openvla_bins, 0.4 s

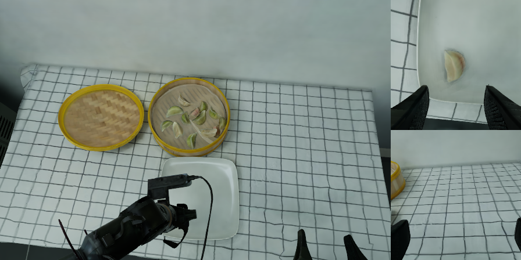R 293 245 565, 7 -79 61, 99 10 1, 99. L -62 222 635, 10 31 94, 99 -13 -6, 49. Camera 773, -1 -38 -93

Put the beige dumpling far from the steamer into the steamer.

128 128 128 128 128 128 255 131 137 156 123 120 130 128
